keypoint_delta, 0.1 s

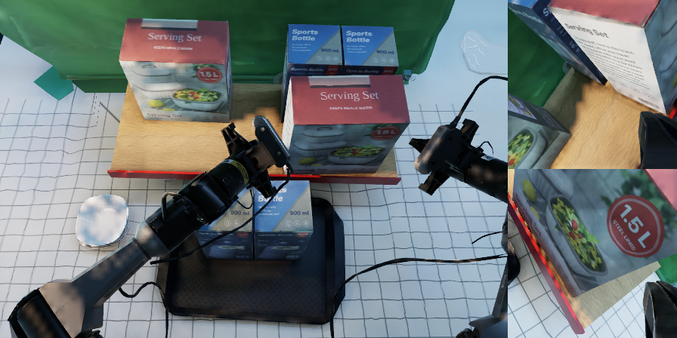R 310 665 376, -41 58 70, 53 -47 71, 0. L 21 667 369, 41 59 70, 55 45 -70, 0. Camera 964, 0 90 44, 100 0 0

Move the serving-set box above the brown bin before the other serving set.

R510505509495497498495498498 L510505507499500501499500501
